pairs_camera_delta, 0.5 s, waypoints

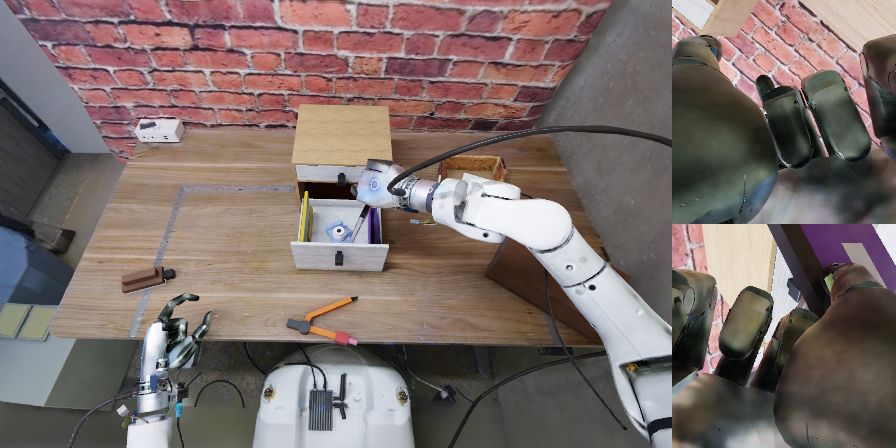R 88 -71 729, -3 12 99, 87 49 -3, 9, tips 44 -150 235, 44 -168 235, 32 -140 150, 53 -143 143, 67 -149 120. L -293 185 717, 68 -60 42, -72 -63 28, 37, tips -8 142 239, -8 190 237, 4 149 142, 22 154 133, 41 162 118. Camera 833, 0 -52 -85

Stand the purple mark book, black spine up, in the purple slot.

R: position x=+34 y=+6 z=+25 rotation rx=+0.2 ry=-3.7 rz=-23.4 grip=-9 thumb thumb_x=+0 thumb_y=+0 thumb_z=+0 | L: position x=+0 y=+1 z=+1 rotation rx=-0.1 ry=-0.1 rz=+0.1 grip=+3 thumb thumb_x=+0 thumb_y=+0 thumb_z=+0 index index_x=+0 index_y=+0 index_z=+0
